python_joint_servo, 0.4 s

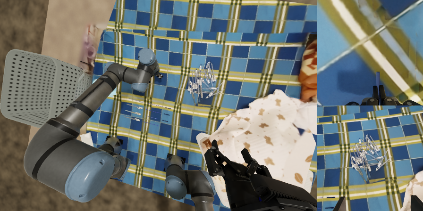R joints -72 -52 -111 -78 80 17, 370 -318 438, 51 -2 -86, -3 -100 0, 88. L joints -97 -124 -94 -52 90 -158, 625 39 13, 0 0 -100, 49 87 0, 5. Camera 465 -113 781, -7 11 -99, 23 -97 -12
right.servo_j([-1.264, -0.913, -1.939, -1.356, 1.405, 0.289])
right.gripper.move(0.088)
left.servo_j([-1.694, -2.168, -1.639, -0.909, 1.571, -2.758])
left.gripper.move(0.005)

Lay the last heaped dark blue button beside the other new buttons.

left.servo_j([-1.694, -2.136, -1.622, -0.959, 1.571, -2.748])
left.gripper.move(0.000)
